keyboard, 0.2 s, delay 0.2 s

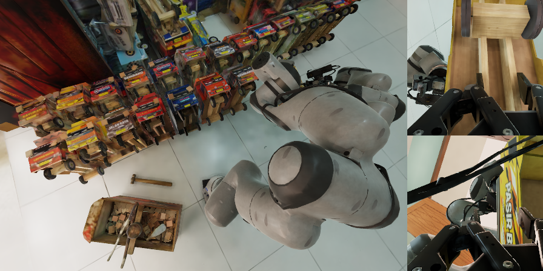R 633 674 530, -78 -57 -26, -60 79 9, 50. L 477 669 430, 72 69 4, -68 72 -12, 43. Camera 931, 7 95 30, 100 -7 0

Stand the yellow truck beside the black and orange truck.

R> a1 L> a8 f3 w4 k3 j9 x39
